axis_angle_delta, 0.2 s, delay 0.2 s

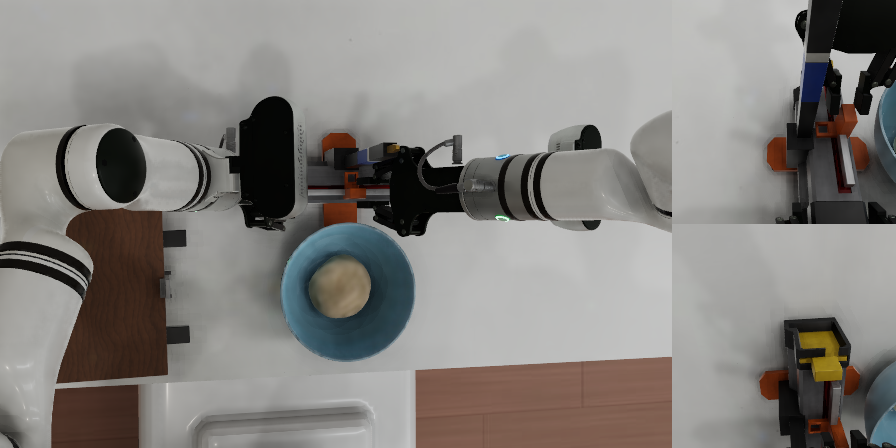R 333 -4 97, -1 50 -87, -100 -3 -1, 18. L 341 85 50, 2 -54 -84, -100 -3 0, 58. Camera 303 205 854, 0 -22 -98, 1 -98 22

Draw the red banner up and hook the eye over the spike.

right position: -0.1 0.2 -0.7; rotation: -0.96 0.20 0.17 0.1; gripper: 0.0
left position: 0.0 -0.6 -0.5; rotation: -0.99 0.07 0.15 0.1; gripper: 1.8
